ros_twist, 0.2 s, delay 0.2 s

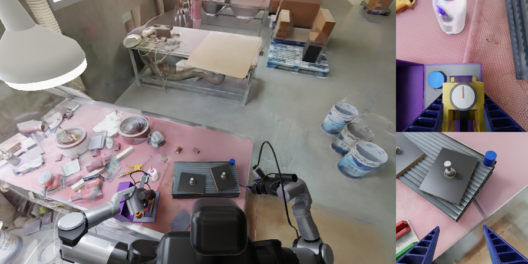R 398 -294 250, 52 39 -76, 60 -80 0, 62. L 400 319 122, 52 -4 -85, -7 -100 0, 48. Camera -73 43 1234, 66 -3 -75, -2 -100 2

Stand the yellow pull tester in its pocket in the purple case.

right_twist: {linear: {x: 0.000, y: 0.000, z: 0.000}, angular: {x: 0.00, y: 0.00, z: 0.00}}
right_gripper: {position: 0.062}
left_twist: {linear: {x: -0.002, y: 0.005, z: -0.028}, angular: {x: 0.00, y: 0.00, z: 0.00}}
left_gripper: {position: 0.033}
